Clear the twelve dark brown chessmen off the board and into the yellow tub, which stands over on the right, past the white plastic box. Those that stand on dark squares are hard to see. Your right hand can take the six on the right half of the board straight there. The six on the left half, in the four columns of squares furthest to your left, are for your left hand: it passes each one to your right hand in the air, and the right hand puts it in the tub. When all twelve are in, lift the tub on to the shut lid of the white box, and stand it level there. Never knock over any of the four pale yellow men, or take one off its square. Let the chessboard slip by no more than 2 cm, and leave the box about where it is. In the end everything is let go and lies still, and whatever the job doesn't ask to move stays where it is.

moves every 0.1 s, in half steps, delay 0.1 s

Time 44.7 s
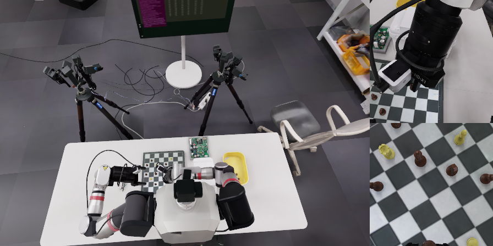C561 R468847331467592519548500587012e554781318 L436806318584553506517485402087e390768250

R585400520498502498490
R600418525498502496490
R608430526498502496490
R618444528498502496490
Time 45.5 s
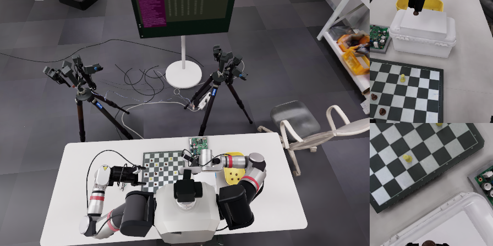C561 R517824340475596515551500586012e594757320 L436806318584553506517485402087e390768250

R631504525496504494490
R629516525496504494490
R629526525496504494490
R625540523496504496490
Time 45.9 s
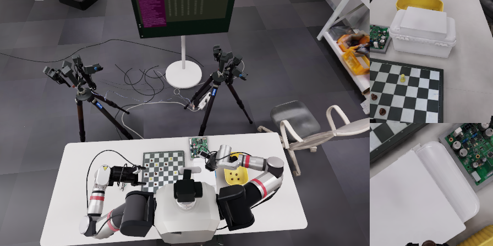C561 R544827345479597512552500585011e609745310 L436806318584553506517485402087e390768250

R623548525498506494490e529484458
R615566520496504494490e516508467
R605576519496504496490
R587590516498504496490
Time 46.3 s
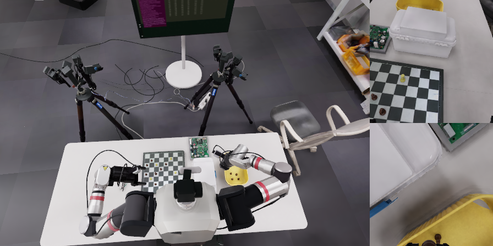C561 R569841350484598511554499584011e613745304 L436806318584553506517485402087e390768250

R573602511498504496490
R548600505
R532592504
R514574503
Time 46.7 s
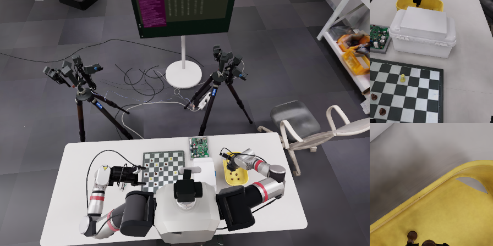C561 R581861352486598511554499584011e610754303 L436806318584553506517485402087e390768250

R506558502
R498540504
R496528502
R496512502500500500520
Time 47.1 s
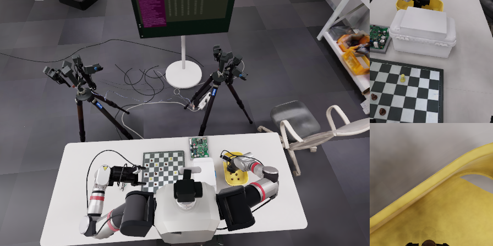C561 R583871352486598510555499584011e606762304 L436806318584553506517485402087e390768250

R496504502500500500520
R496500504500500502514e498508496
R496498504
R498498504
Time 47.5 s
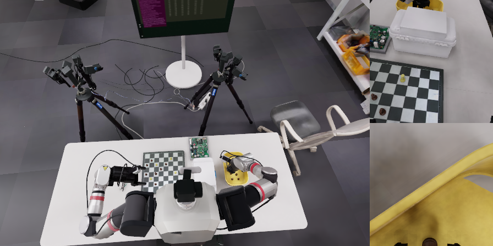C561 R582872352486598510555500584030e605763304 L436806318584553506517485402087e390768250

R498498504
R496498504
hold
hold
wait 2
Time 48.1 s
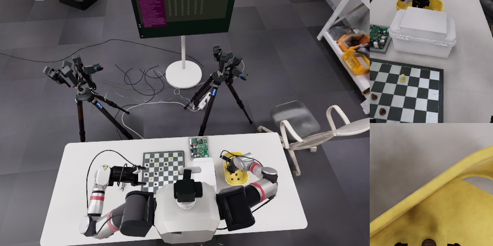C561 R582871352485598510555500583030e605763303 L436806318584553506517485402087e390768250

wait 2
R500486500
R500472500
R496438502
R488412501
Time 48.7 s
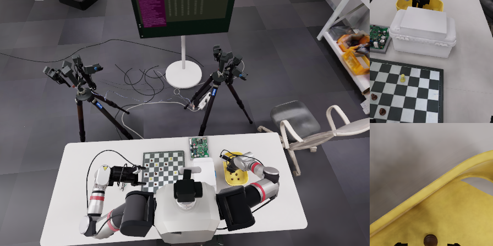C561 R581865351485598510555500583030e608758303 L436806318584553506517485402087e390768250

R464392501506498504500
R438382502507496509500
R412396498507496511500
R392412500509496513500
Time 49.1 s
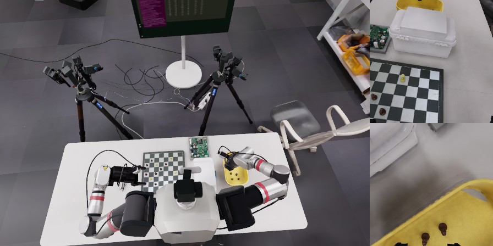C561 R569842351480597513555500584030e613748302 L436806318584553506517485402087e390768250

R374438497509494515500e491518507
R368456499511496515500e479546513
R358476494509496515500
R358486496509496515500
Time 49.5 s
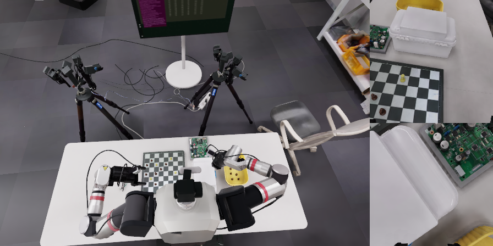C561 R541832350470593519553500585030e609753305 L436806318584553506517485402087e390768250

R354500498509496515500
R358512496507496515500
R358522498507496515500e411592514
R362530500507496513500e401588505
